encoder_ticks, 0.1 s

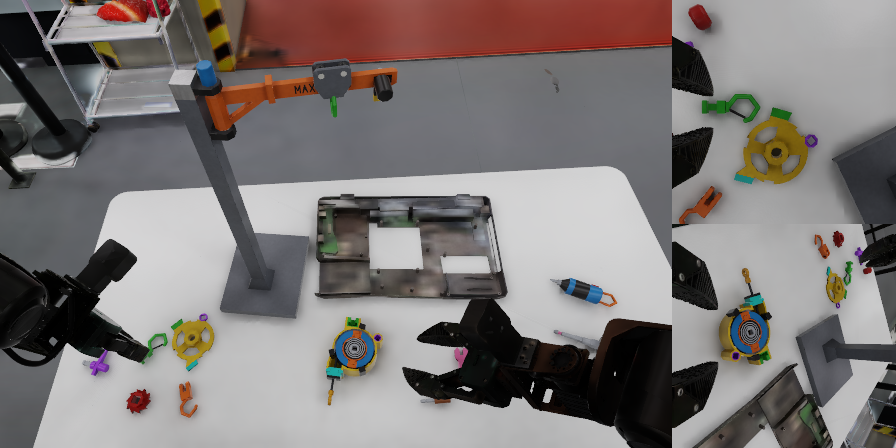R joints -32 -67 53 -130 -57 37 4, 386 -85 126, 37 64 -67, 87 -50 -1, 51. L joints -58 68 -63 -98 60 73 -15, 428 396 62, 14 -9 -99, -53 -85 0, 31. Camera 144 -2 845, 56 5 -82, 1 -100 -5
1680,1284,2654,570,1403,2468,2098,51,1389,2821,1331,932,2732,2884,1874,31

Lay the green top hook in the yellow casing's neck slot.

1680,1284,2654,570,1403,2468,2098,50,1358,2822,1288,942,2713,2870,1848,32
